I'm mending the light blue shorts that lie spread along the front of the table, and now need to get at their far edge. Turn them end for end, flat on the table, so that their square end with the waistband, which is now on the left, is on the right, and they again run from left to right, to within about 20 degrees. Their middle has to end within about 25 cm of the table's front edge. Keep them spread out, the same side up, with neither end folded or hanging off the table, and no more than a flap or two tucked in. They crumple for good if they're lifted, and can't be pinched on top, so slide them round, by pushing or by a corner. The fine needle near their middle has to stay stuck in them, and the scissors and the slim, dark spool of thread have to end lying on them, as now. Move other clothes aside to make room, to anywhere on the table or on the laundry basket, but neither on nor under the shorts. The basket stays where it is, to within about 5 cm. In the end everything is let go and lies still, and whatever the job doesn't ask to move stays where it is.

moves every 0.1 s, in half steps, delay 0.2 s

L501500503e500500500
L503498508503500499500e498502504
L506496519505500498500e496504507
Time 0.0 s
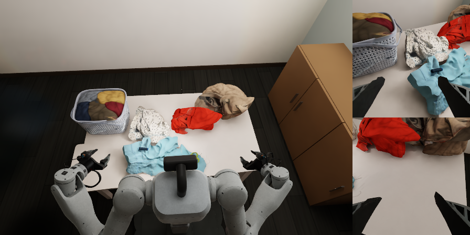C557 R601792367467559574591499542082e572774262 L400760357528557577594500466083e420763250

L510492530508502497500e496508512
L514490538511502496500e494510517
L515488546513502496500e493512519
L519486552513502496500e491512522
L522482558514500494500e489512526
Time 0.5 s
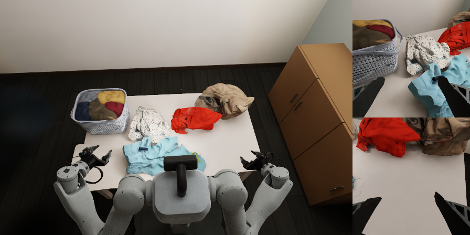C557 R601792367467559574591499542082e572774262 L402758363529551581594501466083e419764252

L527478563516500490500e490514529
L532476565516500490500e488516532
L535474569516500490500e488516537
L540472572517500488500e487514538
L542470572516500486500e487514540
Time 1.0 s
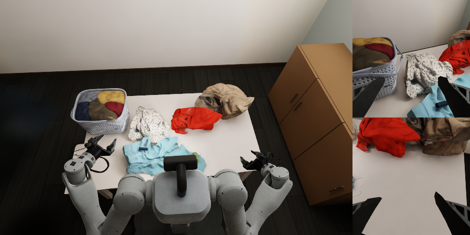C557 R601792367467559574591499542082e572774262 L407754379531538587594499467083e417768259

L545472572514500485500e485512544
L547472572513498484500e486512547
L548476569511498483500e486510547
L552478566506498483500e485508548
L553484564502496483500e484506550
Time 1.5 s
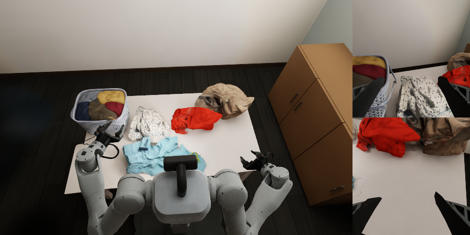C557 R601792367467559574591499542082e572774262 L417747397532523592595490469083e414771269

L557490560499496484500e486506551
L560496555498498486500e487504549
L563502549496498487500e487500549
L563512545490498488500e487498549
L563522540485498490500e486496551
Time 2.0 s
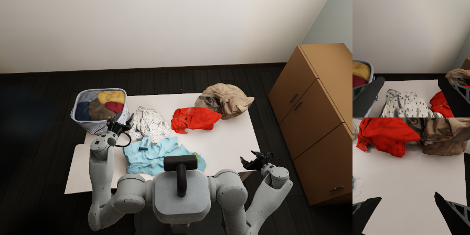C557 R601792367467559574591499542082e572774262 L428746411531518593594477474083e411772279

L560528532484496492500e487494549
L560536523480496495500e487492545
L559544516479498498500e487490545
L555546510479498503500e487488545
L550552503475498505500e487488543
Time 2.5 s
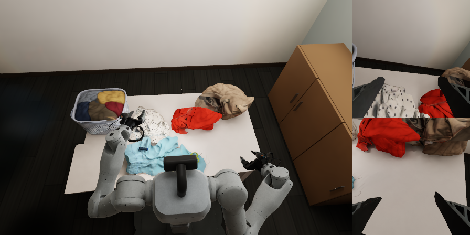C557 R601792367467559574591499542082e572774262 L442754420528529591592465483083e408771291

L546556494474498507500e488486541
L538558487474498512500e488486537
L530560481475498514500e490486533
L522558478477498515500e489484530
L515558474476498517500e490484529
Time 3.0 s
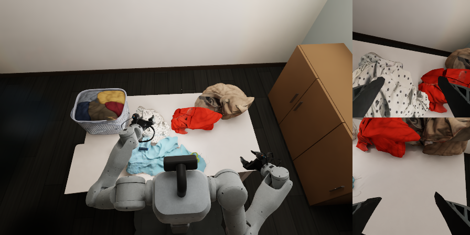C557 R601792367467559574591499542082e572774262 L454770418522553582595468495083e405768301

L508554470478498518500e491484527
L502548470479498519500e492484525
L498544468479498519500e491486522
L495538470482498518500e494486521
L491532473485500517500e494488517
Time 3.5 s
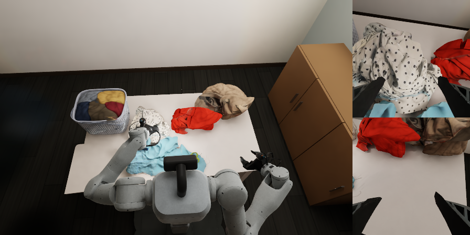C557 R601792367467559574591499542082e572774262 L457785411510572569599483503083e402765308

L488528474486500515500e494488513
L488522479488500514500e495490511
L490516484492498512500e496492509
L493512487494498508500e496494507
L495506493e498496504
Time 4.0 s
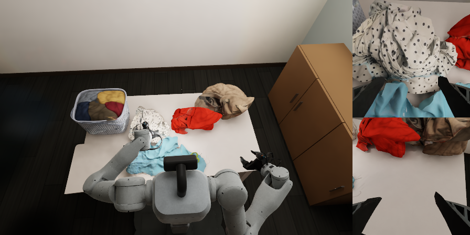C557 R601792367467559574591499542082e572774262 L454792404499581559600497505083e401762311

Le498498499
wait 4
R502500501e502500501
R503496504e509496500
R507494508499498497500e520494501
R512492513500494496500e530488502
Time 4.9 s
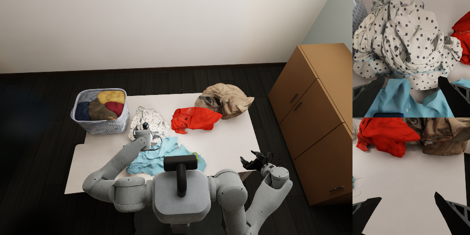C557 R601792367467559574591499542082e573774262 L453793402497582557600500506083e401761312

R513488518500494496500e540484504
R516486521499492493500e547480505
R517482524497492492500e555474507
R517480529498490490500e562468511
R517478533498488490500e566462515
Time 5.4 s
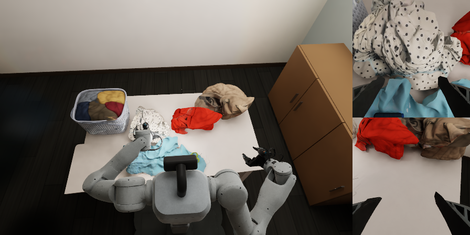C557 R605788372466561572589494546082e582770263 L453793402497582557600500506083e401761312

R516476539496488489500e571456520
R514474543496488489500e574450526
R510474547495486488500e574444530
R508474551495486488500e574436539
R504472555493486487500e571430546
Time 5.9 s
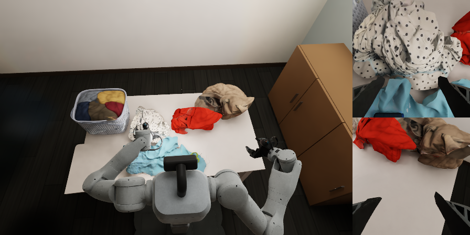C557 R608781382465565568583487555082e599760268 L453793402497582557600500506083e401761312

R497474559491486487500e567424554
R490474564491486487500e561418562
R485478566492486485500e553414569
R479480570492486485500e545412576
R471482572490486484500e533410586
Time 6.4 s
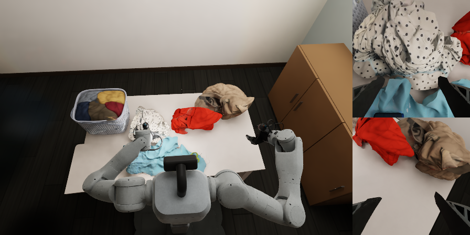C557 R607772398465572560573481566082e616741282 L453793402497582557600500506083e401761312

R463484573490486484500e522408594
R454486575491486482500e511408599
R446492576489486481500e497412604
R436496575491486482500e482418607
R429498574492488480500e470420606
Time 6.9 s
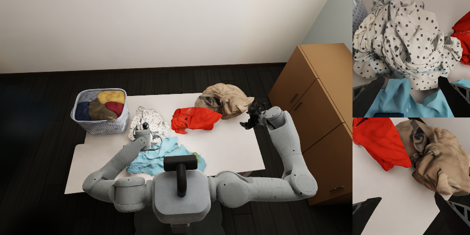C557 R599767415468580551563477575082e623720302 L453793402497582557600500506083e401761312

R424500572495488479500e457424604
R413506571494486481500e444434604
R409516562494488481500e433442603
R401516560496488480500e423450596
R395522553496486480500e415458589
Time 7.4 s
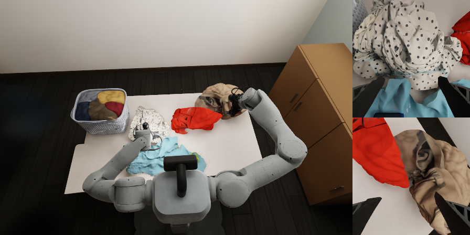C557 R576766436476587542548473583082e612699331 L453793402497582557600500506083e401761312

R389526547498486481500e407468583
R386528539500488482500e403476574
R384530531499488484500e400482566
R381532523501486485500e397488558
R381534519503486486500e397494549
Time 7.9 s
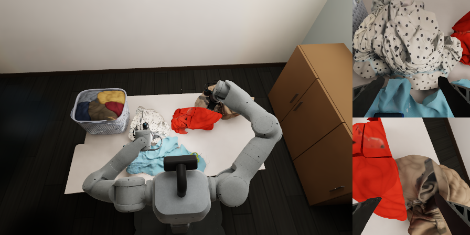C557 R547771448485591539533467588082e590690353 L453793402497582557600500506083e401761312

R383534511503486486500e398500538
R386534504504488488500e402504531
R389534498503488490500e408508523
R396532493503488490500e413510517
R401530488504488493500e419512511
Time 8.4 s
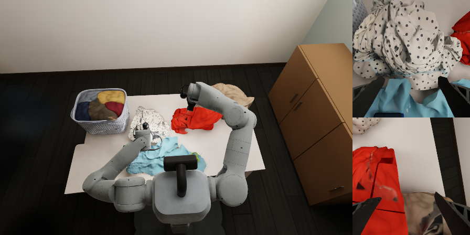C557 R516779451490591540518462591082e564689363 L453793402497582557600500506083e401761312

R410528484505490494500e428512506
R419526484505490494500e436512502
R430524483503492495500e442512500
R443518485502494496500e452512498
R456514489502494496500e463508497
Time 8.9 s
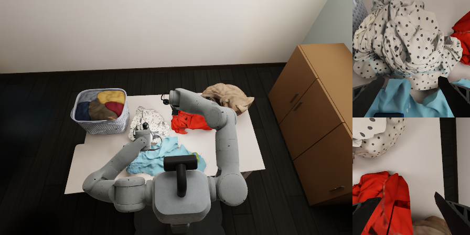C557 R492786448491590542507458591082e546691366 L453793402497582557600500506083e401761312

R469510491e474508498
R482508496e485504499
R494504499e496502500
hold
hold
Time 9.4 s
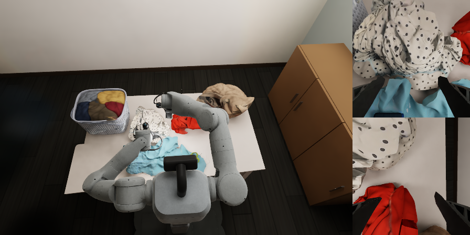C557 R483788445492590543504458590082e538693365 L453793402497582557600500506083e401761312

hold
hold
R503510499500500500479 L500508504500500500487
R504522500500498500479 L500516509498500499487
R508530497499498497488 L502524510498502499493e489480513
R510534498 L504524511e486476515
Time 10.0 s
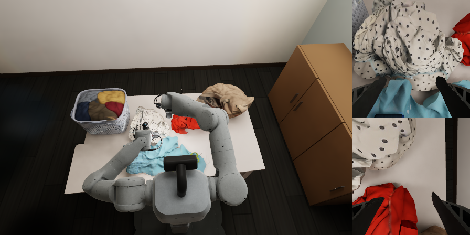C557 R484790445492590543503457590069e538694365 L453794403496582558600500506074e401761312

R509532500 L495518515498500504500
R509530500 L498518513
R510530498 L503520513
R509524500499498497500e489506499 L504518509e495488511
R509526500e485506499 L504520509e494486513
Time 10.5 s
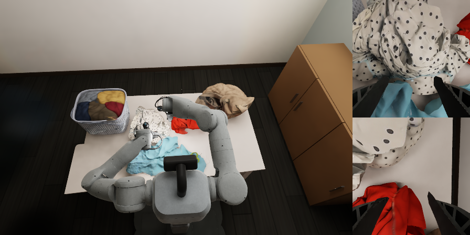C557 R485796445492590543502457590062e538698367 L453799406496583556600500506070e400759314

R508526502 L497516514
R513530502 L497518514498500499500
R510532498 L503520513
R512530499499500497500 L504520513
R512528499 L505520512
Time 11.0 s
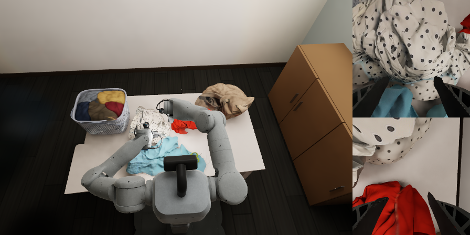C557 R487804445493590542501458591062e536701367 L452804409497583556600500506070e400758316

R509530500499498497500 L503520513497502501500
R507524499e486508497 L504516509e503496513
R513520500499500497500e486504497 L504512515e503496513
R521516504501502494500 L502512519503500499500
R525518504501504494500 L503514521
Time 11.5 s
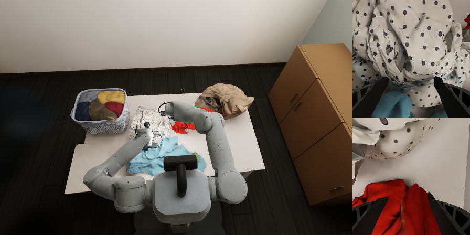C557 R490810445494591541500459591062e535704367 L453809412497584554600500505070e401759318

R523522498500504496500 L504516520503498499500
R525520499500504496500 L503514521
R527520500500504496500 L503514521503500499500
R527522500500504496500 L503514521
R518514500 L503510513
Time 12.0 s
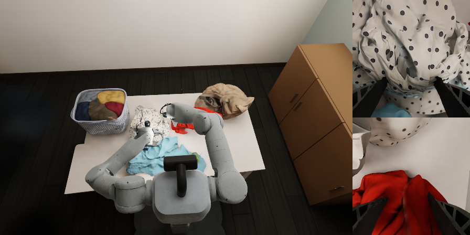C557 R494814445499591542501458591062e535706368 L453812416496583556600500507070e403760320

R522508500497504496500e492498498 L503506513503498499500
R529504501498506495500e495494497 L504506520504498497500
R534502504499506493500 L504506522504498497500
R536504500498506495500 L504504524504498497500
R537506498497506496500 L504504524504498497500
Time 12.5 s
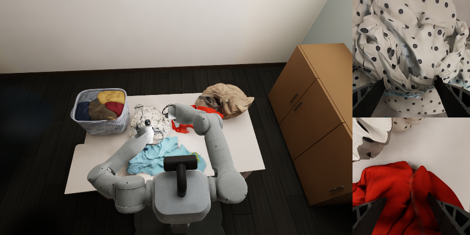C557 R500817445503591541503459591062e534707368 L453814421497581558600498508070e405761321

R538508496496506496500 L504504524504496497500
R536508496496506496500 L504504524504498497500
R531508496498506495500 L504504518
R535508493496506496500 L502502519504498497500
R535510488493504496500 L504500522504496497500
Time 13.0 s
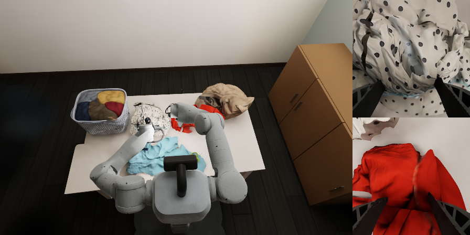C557 R507817446508591540506460591062e536707368 L453815427497580560599496509070e407761324

R541510489494506495500e496494498 L504500524504498497500
R538510490494506495500e495494497 L504500527505498498500
R535504493496504494500 L503500526505498498500
R538504495496506496500 L505500525504498496500
R538506495496506496500 L505500525
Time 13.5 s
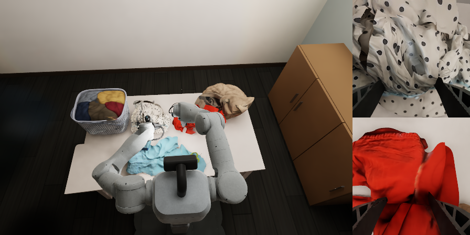C557 R514818445512592536509462592062e536706368 L453815432497578563599494512070e409762326

R536504496496506496500 L504500522504498497500
R534504495496506496500 L504498520
R534504495496506496500 L504500518504498497500
R531506496497506496500 L504500518
R529506496497504496500 L505500516
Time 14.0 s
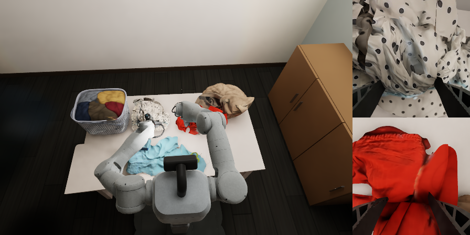C557 R520818444515593533512465593062e538705368 L453815437498576565599491514070e411762328

R525506495497504496500e494498499 L504498515503500499500
R523506494497504496500e494498499 L504498513
R523504494497502496500 L504500511503498499500
R521504493497502496500 L504500511
R521506493 L504500509
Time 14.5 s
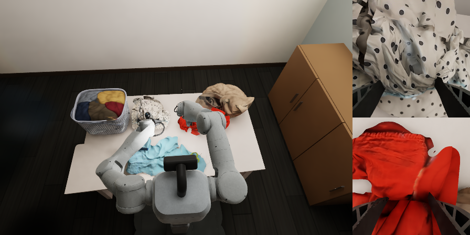C557 R524818444518593532514465593062e538705368 L453815440498575566598490515070e413762330

R519506494497504496500 L504500511503500499500
R519506494496504498500 L504500509
R518506496 L504500506
R517506493496502498500 L504500506
R517506493 L503498508501500498500
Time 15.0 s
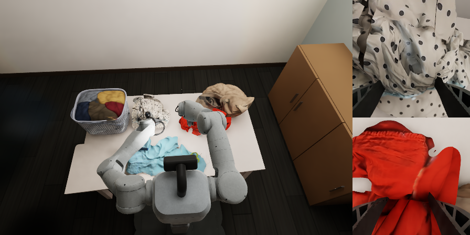C557 R527818444519593531515466593062e538705368 L454816442498574567598489515070e414763330

R517506493 L504498506
R519506494 L504500506
R519506494497504496500e492502498 L504500506
R517506493e490502497 L503498508503500499500
R514506494 L503498508
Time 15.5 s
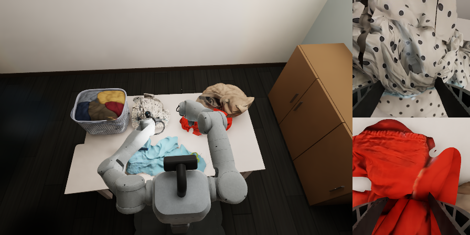C557 R528818444520593530516467593062e539705368 L454816443498574567598488515070e414763331

R514506494 L504500506
R513506491 L504500506
R515506492496502498500 L504500506503500499500
R515506492 L504498506
R514506494 L505500503
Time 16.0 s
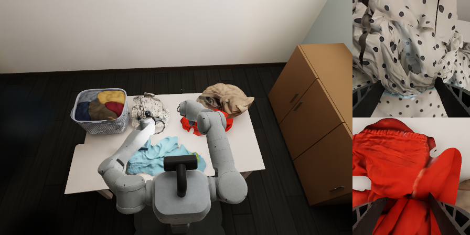C557 R530818444521593530516467593062e538705368 L454816445498574568598488516070e415763332

R513508493 L504502502
R512508495 L504500502
R510508494
R510508494
R509508491
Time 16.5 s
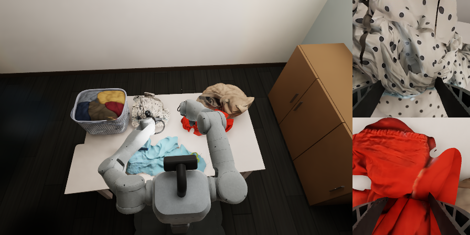C557 R531818444521593529517467593062e538705368 L454816445499573568598487516070e415763332

R509508491
R509508491
R509508491
R509508491
R509508491
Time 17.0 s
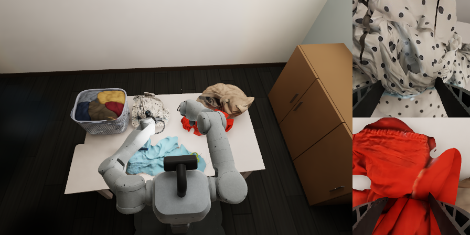C557 R531818444521593529517467593062e538705368 L454816445499573568598487516070e415763332

R509508491
R509508491
R509508491
R521508486496506498500 L501500507
R530508481495510497500 L501500512503498499500
R537508476495510497500 L500500513
R537508476495510497500 L500502513503500499500
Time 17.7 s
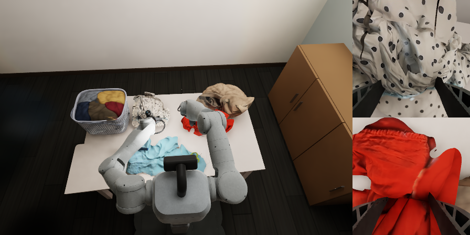C557 R532818444522593529518467593062e538705368 L454815446499573569598487516070e415763332

R538508474494512499500 L499500515
R537508476496512500500 L497500514503500499500
R538508474496510498500 L497498514504498500500
R527508478496508498500 L497500510
R527508482494508499500 L499502511503500499500
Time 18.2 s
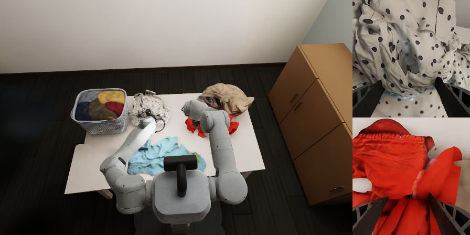C557 R538818441524594525526469591062e541703368 L454816449499571570598486515070e417762334

R531508482494510499500 L499500515
R539508484495512497500 L497500514503498499500
R542508483495512497500 L499500515
R540508482495512497500 L499500515503500499500
R542508483495512497500e502502501 L498500517504500500500
